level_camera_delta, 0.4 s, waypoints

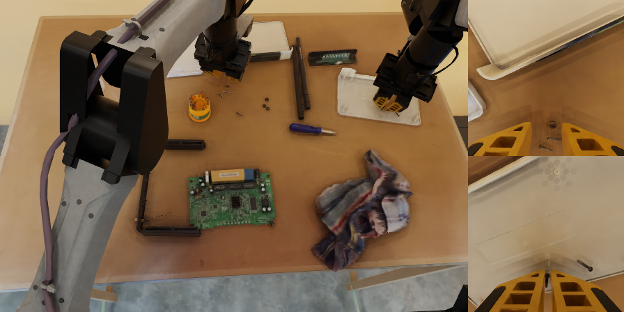R 319 540 389, -2 100 0, 86 2 -51, 3. L -4 531 453, 7 98 17, 95 -1 -31, 22. Camera 562, 2 90 44, 100 -2 0

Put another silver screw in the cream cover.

R510495498502499498497 L502520493497499504501
